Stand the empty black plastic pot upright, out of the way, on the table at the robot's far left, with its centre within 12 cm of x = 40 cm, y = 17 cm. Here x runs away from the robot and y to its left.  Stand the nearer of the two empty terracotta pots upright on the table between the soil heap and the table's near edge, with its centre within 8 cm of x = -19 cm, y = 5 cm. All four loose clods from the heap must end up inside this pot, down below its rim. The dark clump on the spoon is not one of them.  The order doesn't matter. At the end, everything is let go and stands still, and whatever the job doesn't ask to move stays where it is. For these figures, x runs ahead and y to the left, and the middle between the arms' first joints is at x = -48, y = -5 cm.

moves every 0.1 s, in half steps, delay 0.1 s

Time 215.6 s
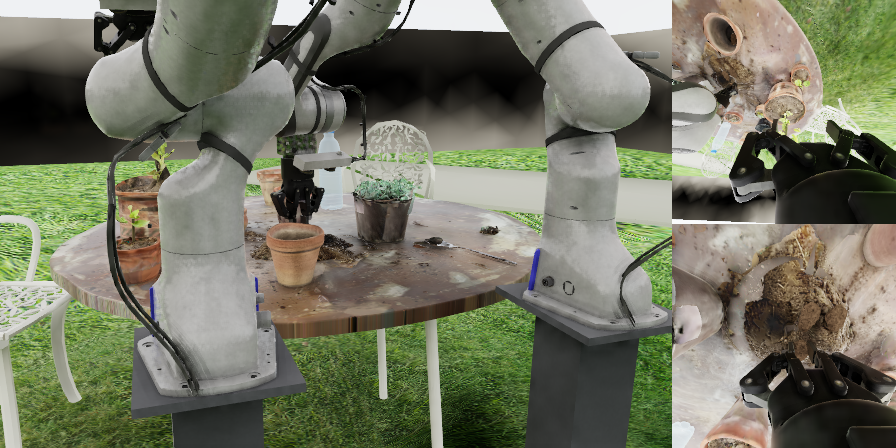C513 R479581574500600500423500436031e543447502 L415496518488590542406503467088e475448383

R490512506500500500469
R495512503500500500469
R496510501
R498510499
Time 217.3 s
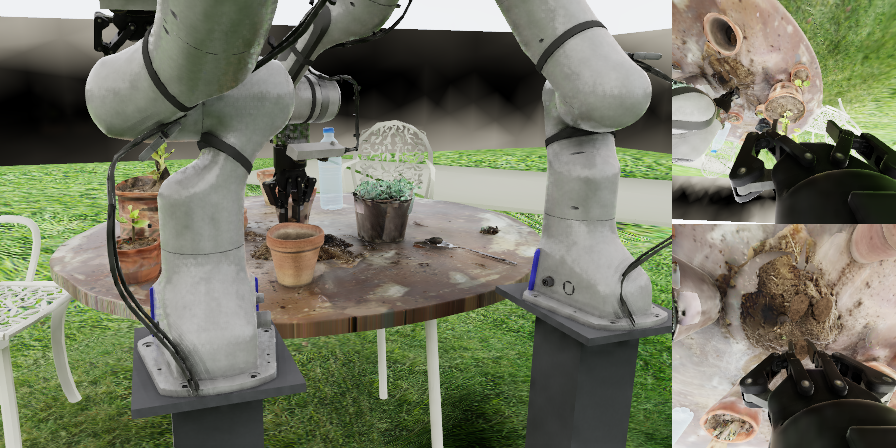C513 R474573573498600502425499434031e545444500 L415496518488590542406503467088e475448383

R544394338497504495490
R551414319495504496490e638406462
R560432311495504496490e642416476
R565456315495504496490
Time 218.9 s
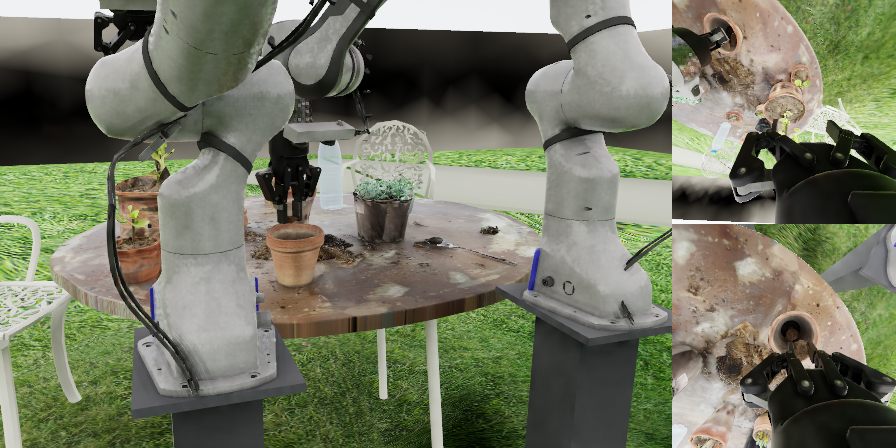C513 R479562518500600500424500435031e570427488 L415496518488590542406503467088e475448383

R517488492
R509490496
R504496501
hold
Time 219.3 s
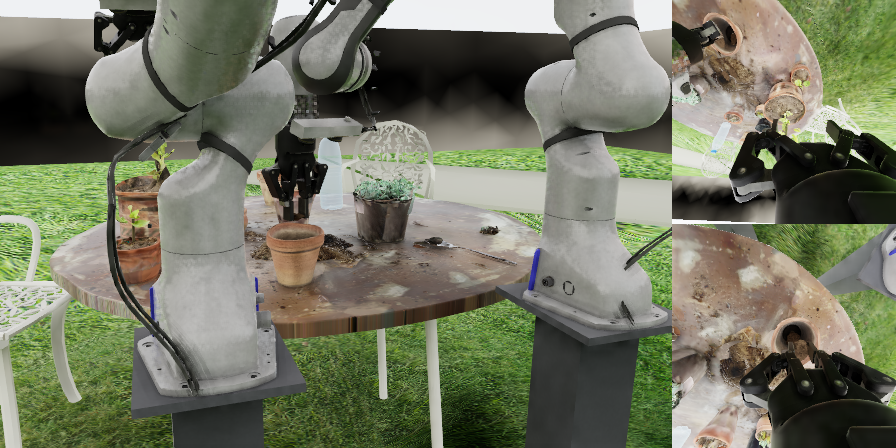C513 R482560517500600500424499435031e574426489 L415496518488590542406503467088e475448383

R496504505
R495504505
R495504503
R495504503
R495504503
R495504505
R495504505
R495502505
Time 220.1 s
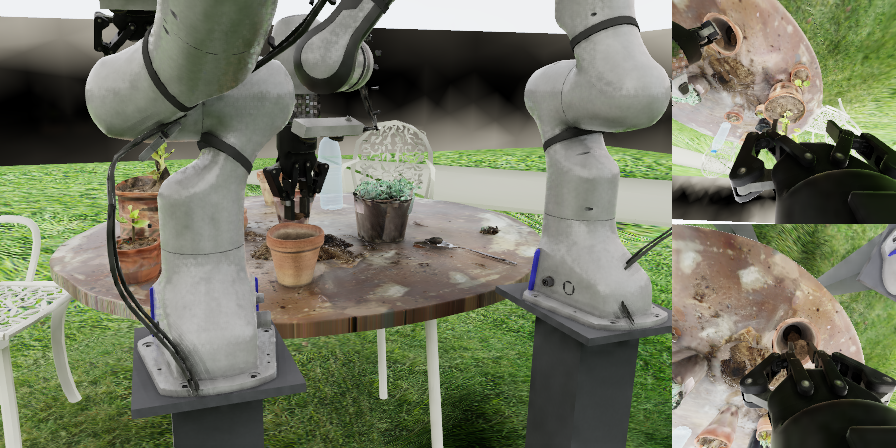C513 R482560517500600500424499435031e574426489 L415496518488590542406503467088e475448383

R495500503
R495498503
R498498501
hold
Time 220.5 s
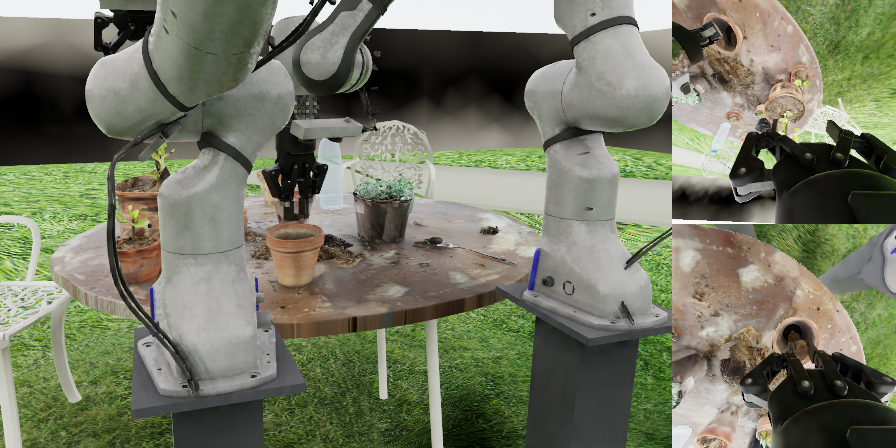C513 R482560517500600500424500435031e573426489 L415496518488590542406503467088e475448383

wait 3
R502520501
R504542501
R504566501
R502582501
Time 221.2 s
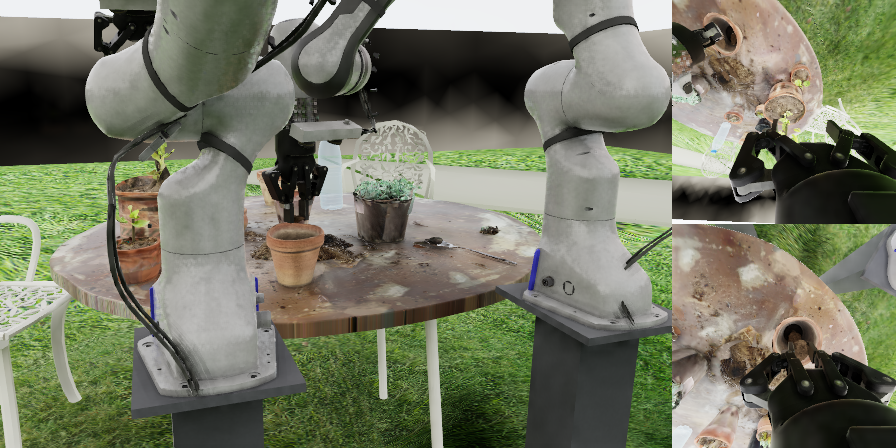C513 R482562518500600501423500436031e571427488 L415496518488590542406503467088e475448383

R502580499
R503572497
R503546497
R503526497
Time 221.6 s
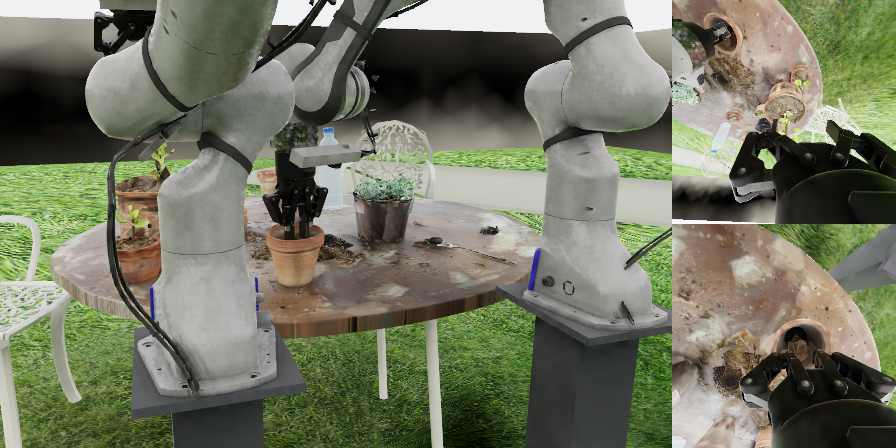C513 R482573518501600501423502436031e564430486 L415496518488590542406503467088e475448383

R501510496497500503514
R499502496497500503507
R499500496495500503507
R500500494
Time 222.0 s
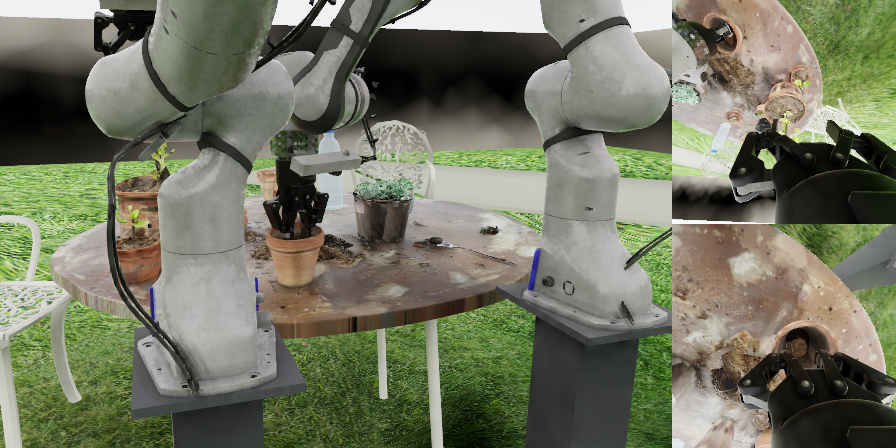C513 R482575519501600502423502436037e562431485 L415496518488590542406503467088e475448383

R499474496
R499446496
R501414496498504501500
R506388500498508499500
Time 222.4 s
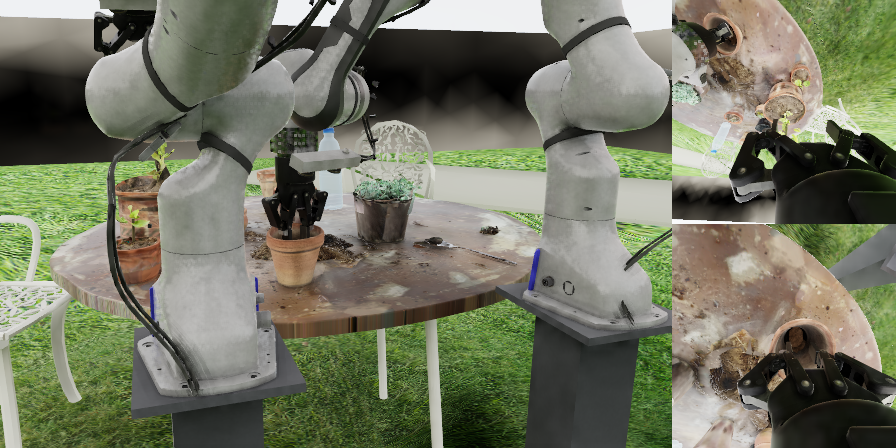C513 R481573518500600501423500436038e563430486 L415496518488590542406503467088e475448383

R511388513498522499500
R512396524499532498500
R512422547499544496518
R508442567500552494518
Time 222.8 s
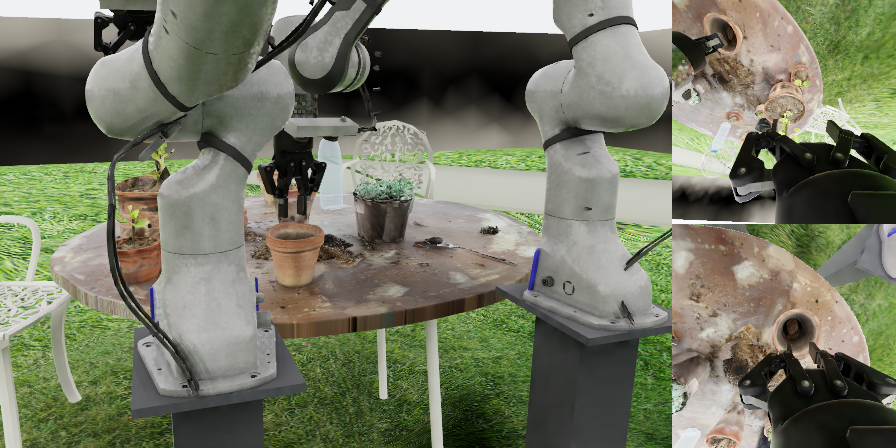C513 R480558521497600500418498443039e573426490 L415496518488590542406503467088e475448383

R505466587502564494516
R502484602502572492506
R499508606502578492500
R493528606500582492500
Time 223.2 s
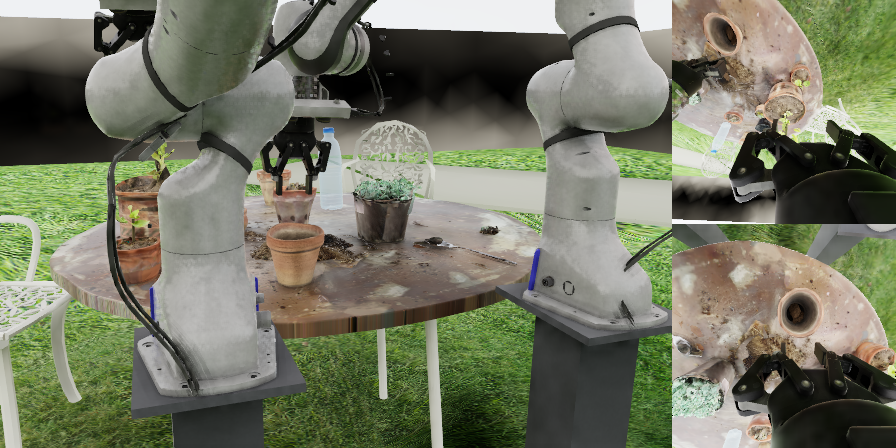C513 R480552534496600499404496471056e574426492 L415496518488590542406503467088e475448383

R488554601500582492500
R485574596500582492500e396550506
R484588579500572492500e396556508
R482594565502562492500
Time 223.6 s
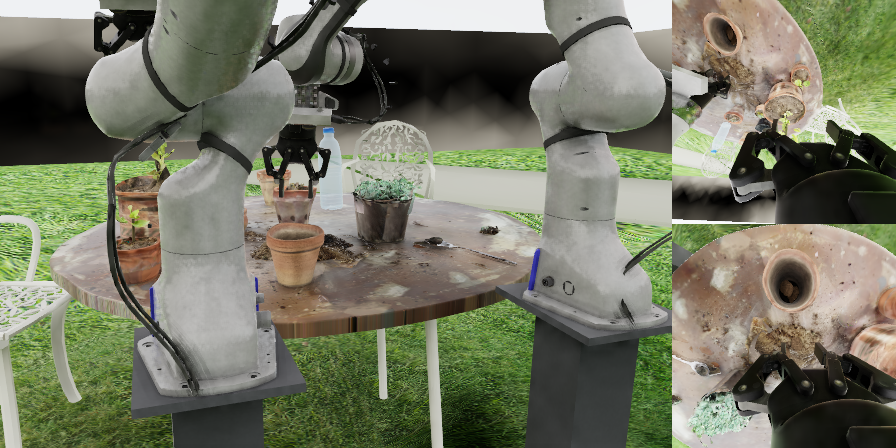C513 R479558548497600499401497511056e565430493 L415496518488590542406503467088e475448383

R482582541502546494500
R483568522504532495500
R485542508503520497500
R487520503502512499500
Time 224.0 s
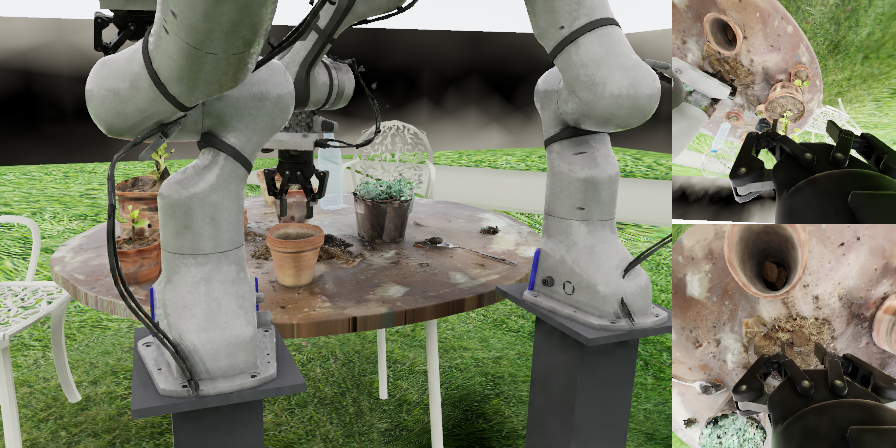C513 R479569555500600500405500532056e554436494 L415496518488590542406503467088e475448383

R487506501500508500500
R489498501500508500500
R492498500500506500500
R494500498
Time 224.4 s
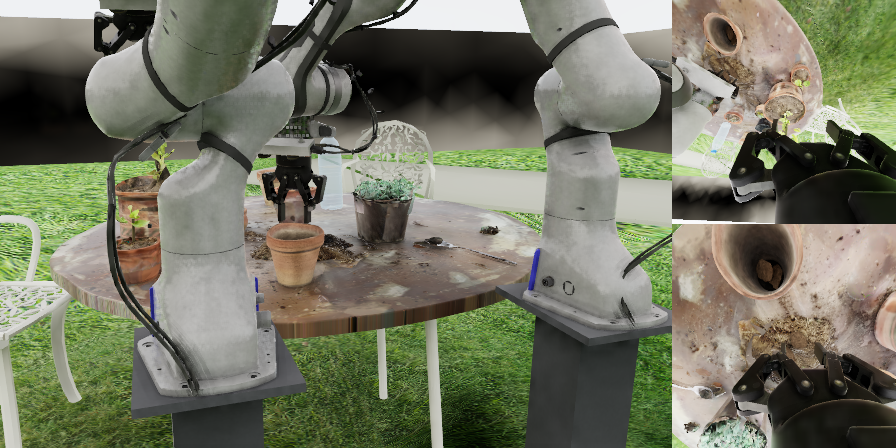C513 R478571555500600500406499534056e552437494 L415496518488590542406503467088e475448383

hold
hold
hold
hold
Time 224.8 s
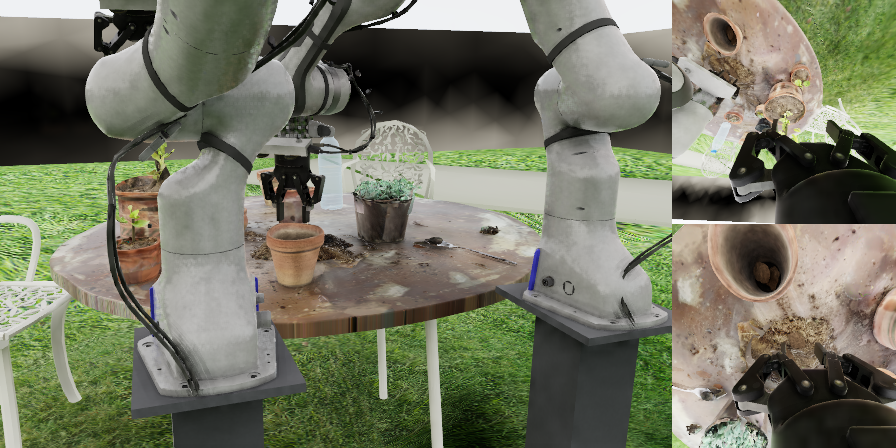C513 R477571555499600500407499536056e552437494 L415496518488590542406503467088e475448383

hold
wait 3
R502518501498504499500
R501540502499506498500
R501556504501508498500
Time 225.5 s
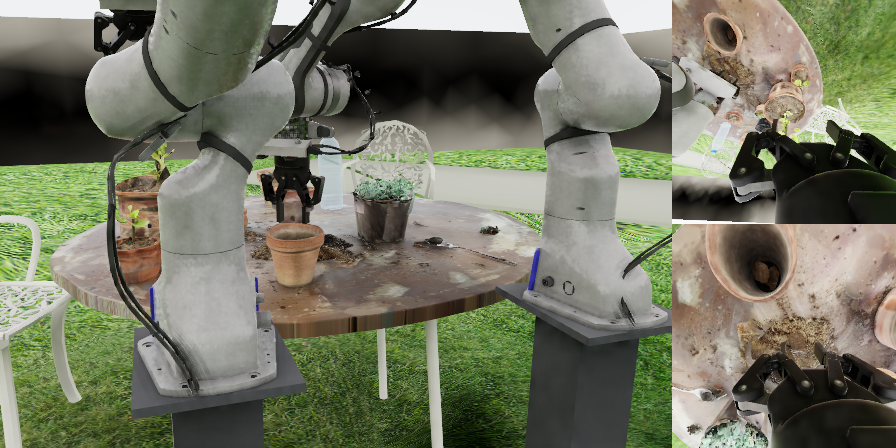C513 R477572555500600500407500537056e551438494 L415496518488590542406503467088e475448383

R498564506500510500500
R494552507502506501500
R492538508
R491518510
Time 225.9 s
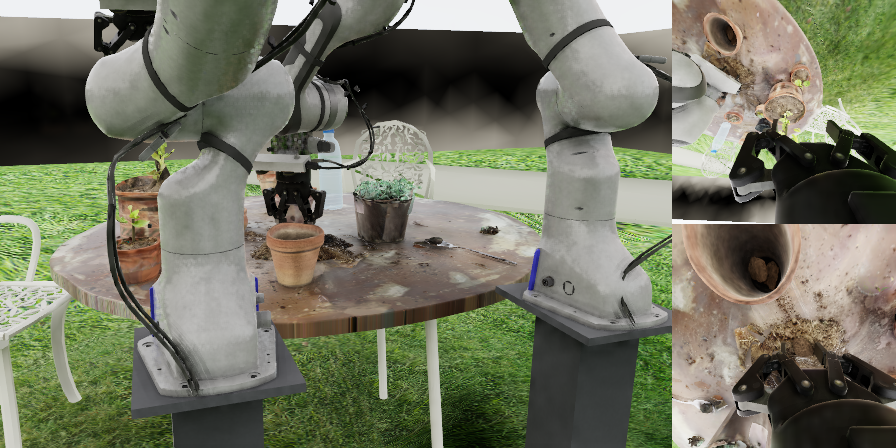C513 R478580555502600498409503541056e547442495 L415496518488590542406503467088e475448383

R490506507503500505500
R493502509503500505460
R496502507503500505460
R498502508503500503460
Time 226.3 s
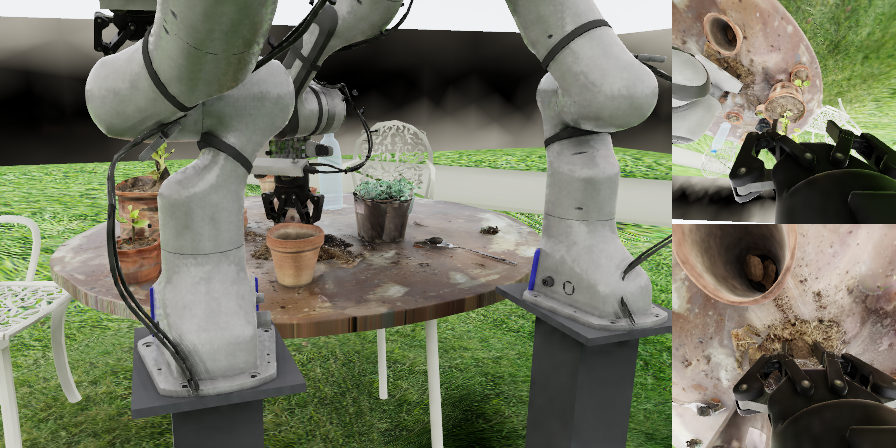C513 R477581555502600499409502541048e546443495 L415496518488590542406503467088e475448383

R503506505503500503460
R507508504502500501465
R507508504502500501465
R507506504502500501465
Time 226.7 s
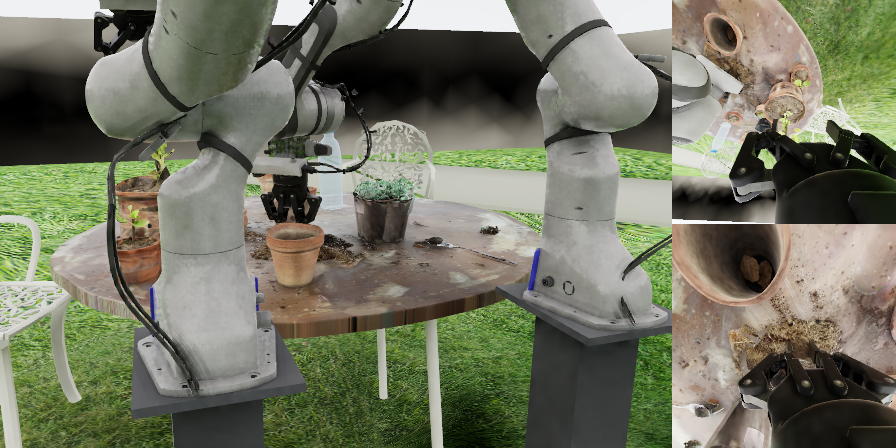C513 R476581555501600499409501541035e546443495 L415496518488590542406503467088e475448383

R507506504
R508506502
R508506502
R508506502
R508506502
R508506502
R508506502
R508506502
R508480502
R508456502
R509426490
R510396478
R515378446
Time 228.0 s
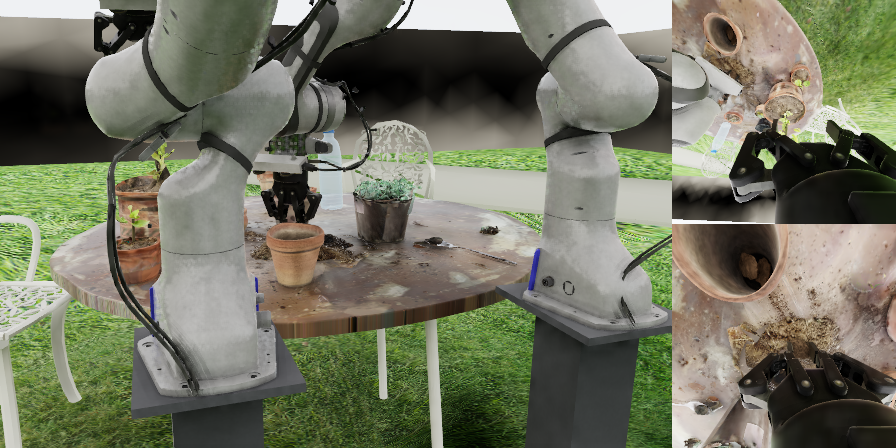C513 R476578557500600501409499541035e547441494 L415496518488590542406503467088e475448383

R520374414
R529384383
R537398363
R542428352
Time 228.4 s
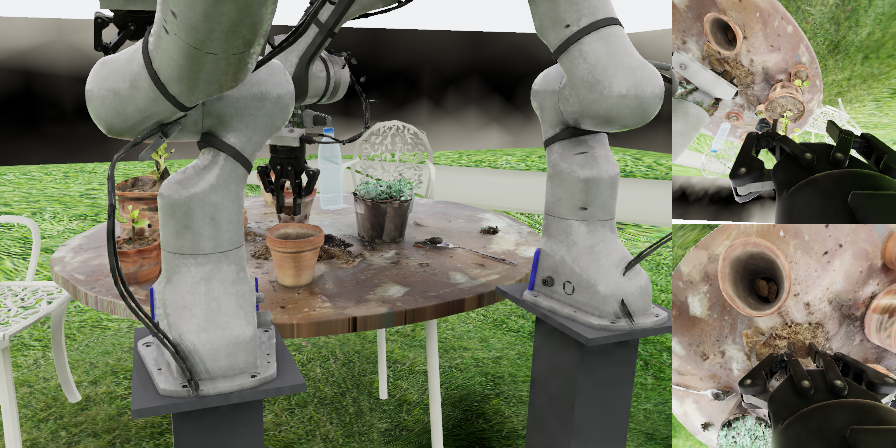C513 R475563548499600502409499541035e558434491 L415496518488590542406503467088e475448383

R542454350
R542482364
R539500384
R530508415
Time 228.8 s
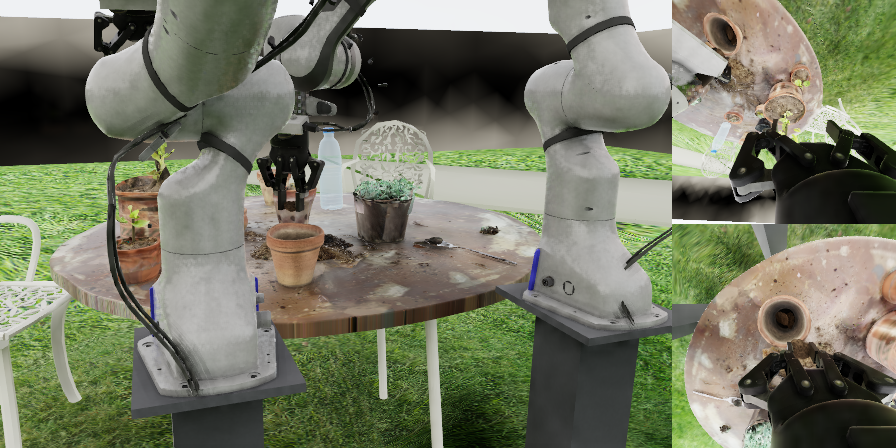C513 R479559527500600500409500541035e569428489 L415496518488590542406503467088e475448383

R523508440
R516500465
R510490480
R505484489
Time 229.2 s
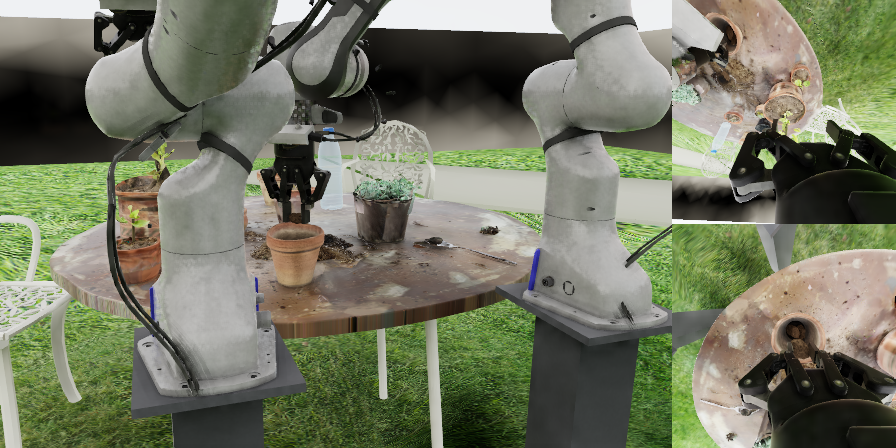C513 R481562519501600500409501541035e570427488 L415496518488590542406503467088e475448383

R505482491
R505480491
R505480491
R505482489
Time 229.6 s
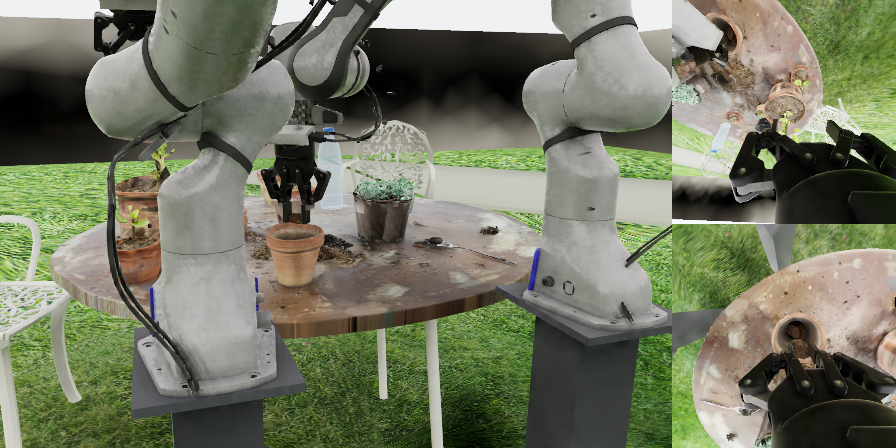C513 R481562519501600500409501541035e571427488 L415496518488590542406503467088e475448383

R507488491
R507494496
R506498502
R503502503
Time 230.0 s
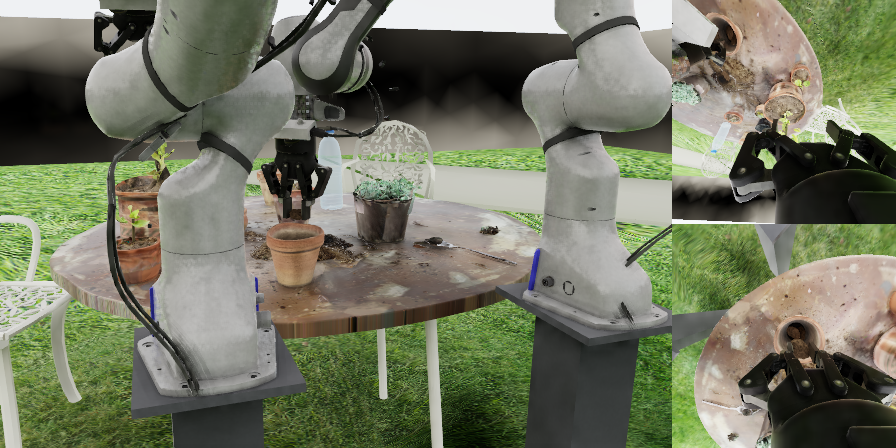C513 R482560517499600500409500541035e574426489 L415496518488590542406503467088e475448383

R501502502
hold
hold
hold
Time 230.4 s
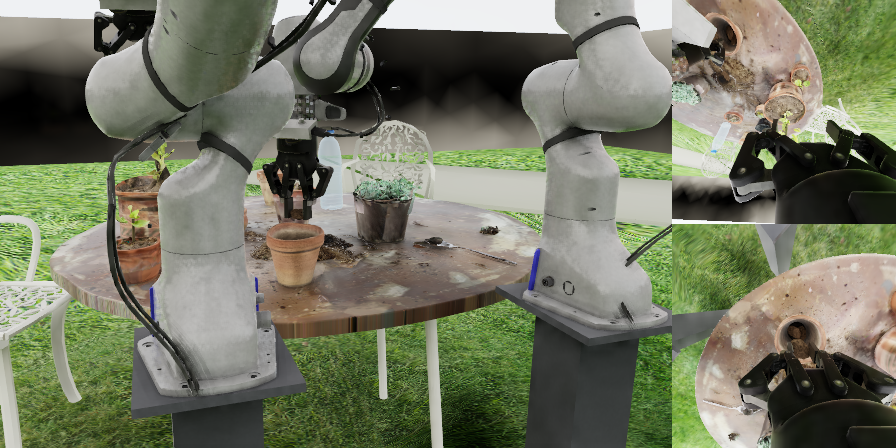C513 R482560518500600500409500541035e574426489 L415496518488590542406503467088e475448383

hold
R497502503
R497502503
R494520500
R490540497
R488562497
R485578496
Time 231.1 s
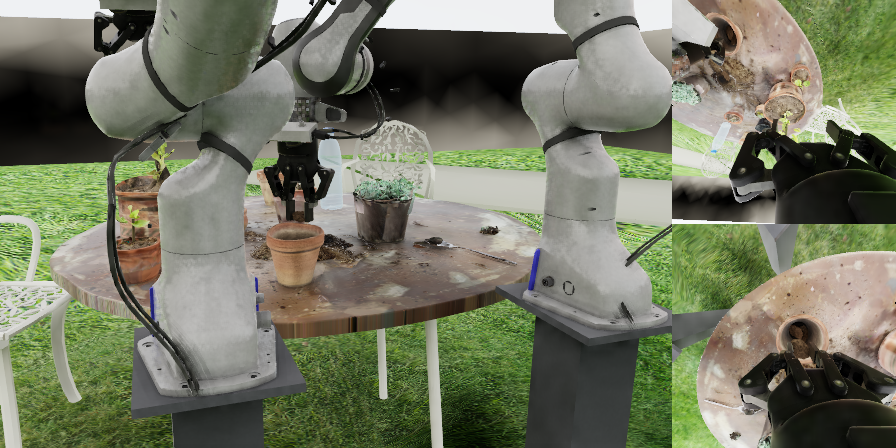C513 R483562517501600500409501542035e572426488 L415496518488590542406503467088e475448383

R482578497
R483570501
R484548504
R484528506
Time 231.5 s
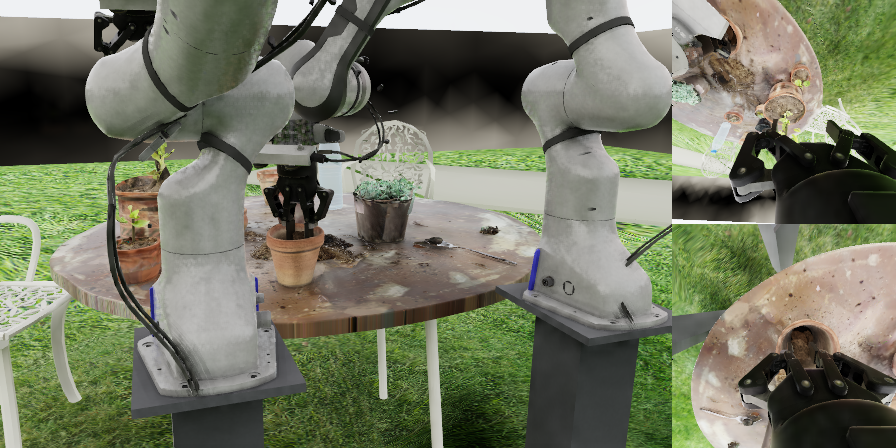C513 R483571516503600500409502542035e565429485 L415496518488590542406503467088e475448383

R483514508498498506514
R484506506498498506508
R484506506498498506508
R488506505
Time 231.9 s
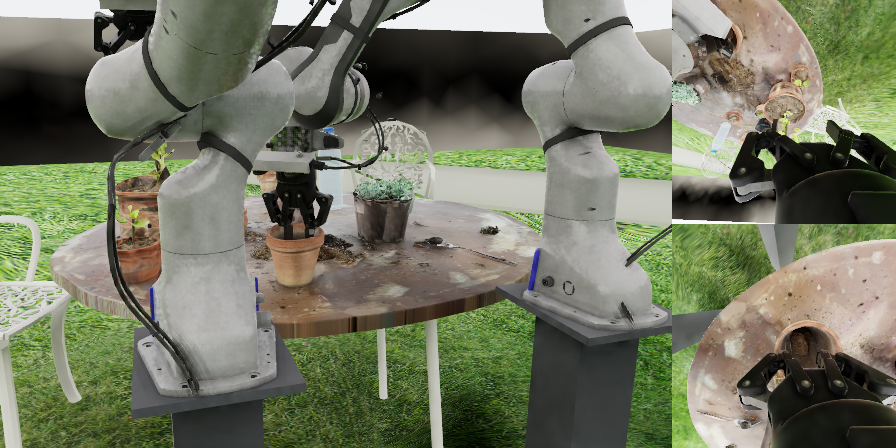C513 R482573517502600501409501542041e563430484 L415496518488590542406503467088e475448383

R493480502
R496454501
R499422502500496500500
R508396502499492498500
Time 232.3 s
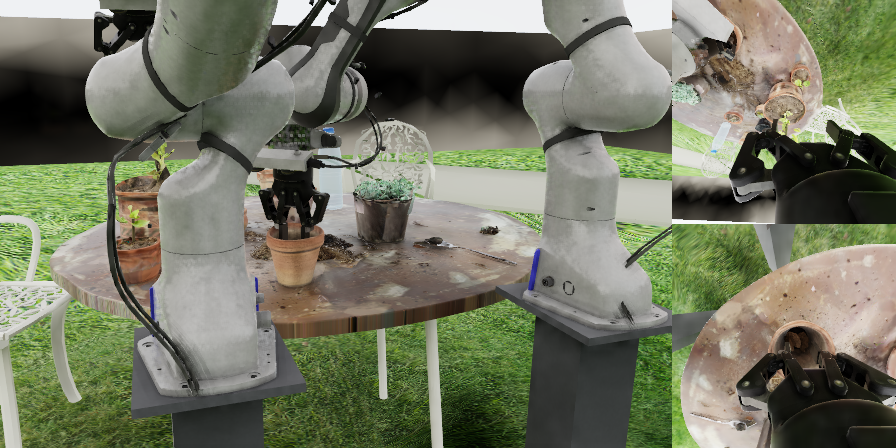C513 R480571518500600501409499540043e564430485 L415496518488590542406503467088e475448383

R517394515499488498500
R524402525499484498500
R531426552499474498505
R535446576499464496505
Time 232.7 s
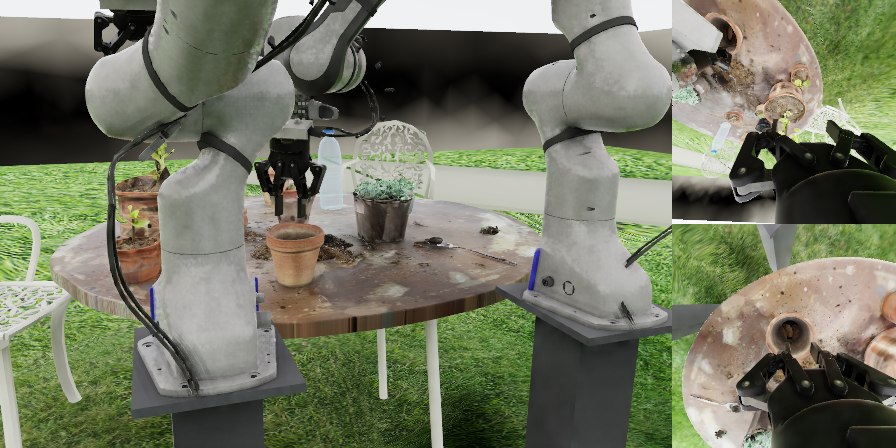C513 R478558521498600501406498534043e571427488 L415496518488590542406503467088e475448383

R537466604500452494500
R536480622502442494500
R533500626502438494500
R528520622500436494500
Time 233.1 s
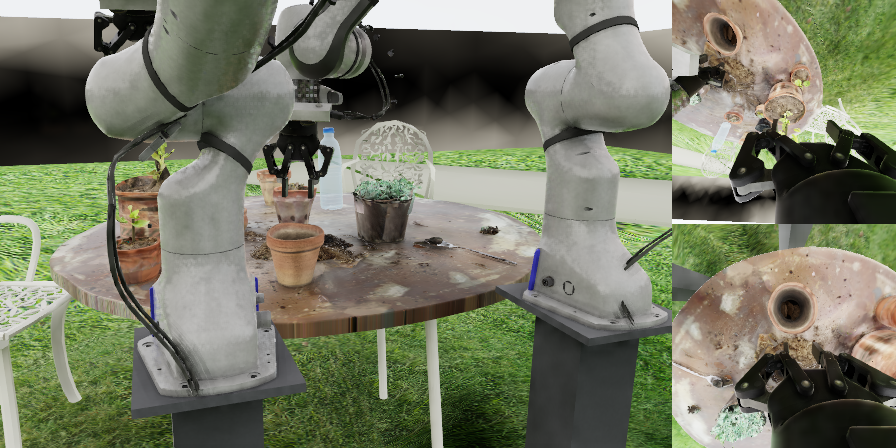C513 R482553537497600500401497510048e574426492 L415496518488590542406503467088e475448383

R522548612500438492500
R518570607500440492500
R510584588502448492500e413544521
R503592569504456495500e416548526
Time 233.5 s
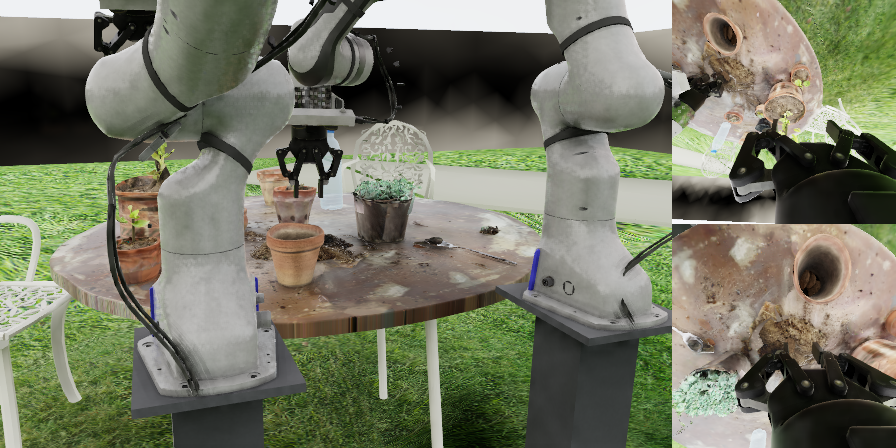C513 R486558554498600499402498479048e567429495 L415496518488590542406503467088e475448383

R496578543504470495500
R493562523501480496500
R491534510501488498500
R491514504502494501500
